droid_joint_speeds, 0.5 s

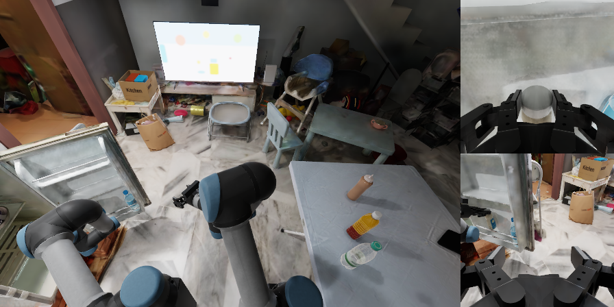R joints -151 -47 125 -227 -67 -13, 433 249 791, 51 72 -47, 82 -57 0, 85. L joints -128 -4 76 -221 -122 16, 471 862 522, 86 25 -44, 29 -96 3, 38. Camera -115 -9 1678, 69 2 -72, 5 -100 3

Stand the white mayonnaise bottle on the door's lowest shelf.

[0.00, 0.00, 0.00, 0.00, 0.00, 0.00, 0.00, 0.00, 0.10, -0.10, 0.00, 0.00, 0.00, 1.00]
